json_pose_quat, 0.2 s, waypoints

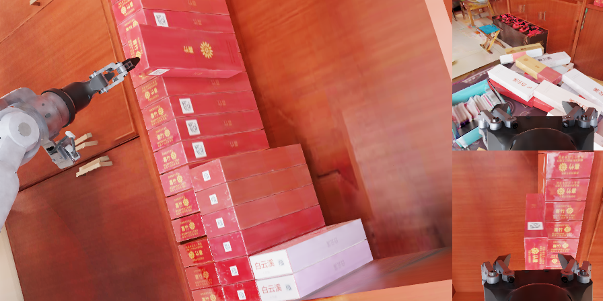R 595 -621 370, 70 -72 0, 0 0 -100, 80. L 299 323 378, 78 -23 -58, -27 -96 1, 90. Camera 18 -19 1227, 36 -66 -65, -2 -71 71
{"right": {"position": [0.595, -0.621, 0.370], "rotation": [0.266, -0.264, 0.655, -0.656], "gripper": 0.080}, "left": {"position": [0.299, 0.323, 0.378], "rotation": [0.069, 0.881, -0.118, 0.453], "gripper": 0.090}}

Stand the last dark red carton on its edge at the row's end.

{"right": {"position": [0.615, -0.642, 0.367], "rotation": [0.265, -0.265, 0.655, -0.656]}}
